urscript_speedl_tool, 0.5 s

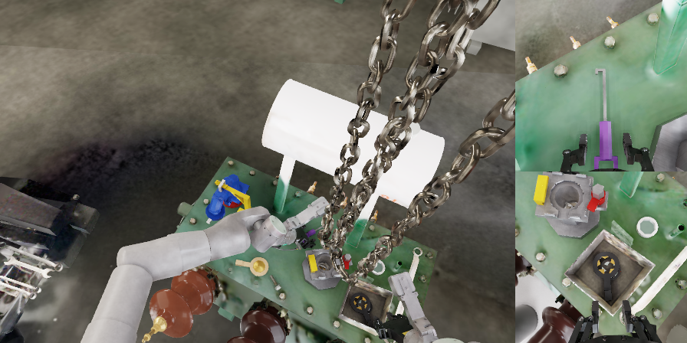R 314 966 154, -14 87 47, 96 1 27, 29. L 153 1087 425, 51 80 32, 52 1 -85, 46. Camera 1107, 0 86 52, 100 0 0

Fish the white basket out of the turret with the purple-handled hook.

speedl(in_tool([0.000, 0.000, 0.001, 0.01, -0.01, 0.00]), a=5) # right
rq_move(147) # right
speedl(in_tool([0.000, 0.001, 0.000, -0.02, -0.01, 0.01]), a=5) # left
rq_move(247) # left
